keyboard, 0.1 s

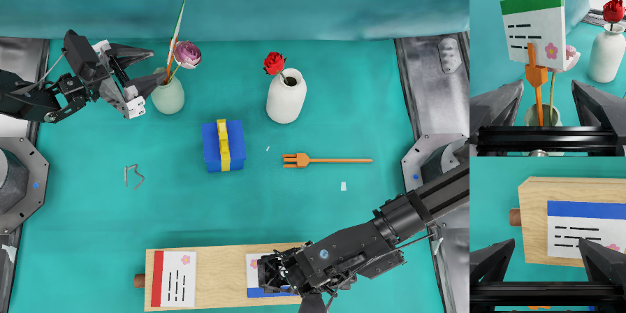R 129 726 37, 10 99 0, -99 10 -5, 70. L -143 654 417, 84 16 52, 53 0 -85, 50. Camera 827, 1 94 33, 100 -2 0

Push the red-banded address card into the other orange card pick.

L> a11 r1 s11 k1 e1 j3
